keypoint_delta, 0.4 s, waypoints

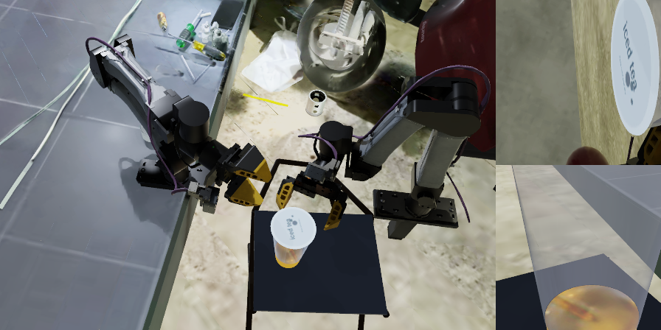R 163 823 410, -43 4 -90, -90 4 43, 92. L 58 711 409, 80 10 -59, -8 100 6, 93. Camera 1116, 4 84 55, 100 -5 0

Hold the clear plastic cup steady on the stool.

R452512449536495500517489478 L500500500
